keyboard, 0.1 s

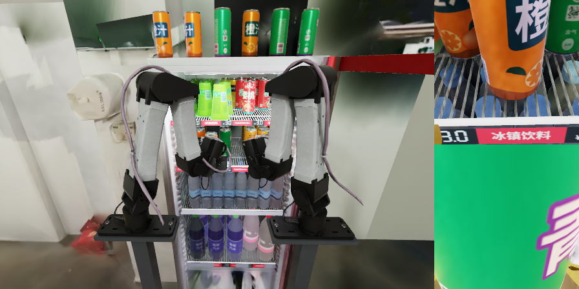R 190 358 706, 38 25 89, 93 -5 -38, 55. L -34 380 741, 2 34 94, 100 3 -3, 81. Camera 428, 0 38 92, 100 1 0

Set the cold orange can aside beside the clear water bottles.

R> r1 w1 x40 L> x1
